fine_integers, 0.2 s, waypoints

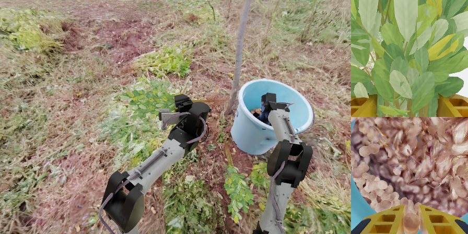R 504 -356 151, 37 -7 -92, -61 -77 -19, 12. L 447 63 385, 92 37 -7, 8 -1 100, 48. Camera -106 78 876, 69 -1 -72, -2 -100 0
50408,-35564,15116,-28354,10414,-5889,1193,44727,6296,38532,10802,15395,14646,4808

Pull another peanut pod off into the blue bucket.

50393,-35875,12740,-28637,10633,-5052,836,44727,6296,38550,10797,15394,14645,1155
